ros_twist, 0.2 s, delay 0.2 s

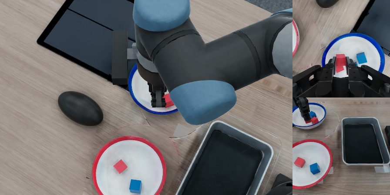R 357 -82 56, -1 0 -100, 53 -85 -1, 19. Camera 220 190 765, 19 -32 -93, -86 -51 0

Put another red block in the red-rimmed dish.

twist: {linear: {x: -0.061, y: 0.204, z: 0.015}, angular: {x: -0.03, y: -0.03, z: -0.05}}
gripper: {position: 0.000}
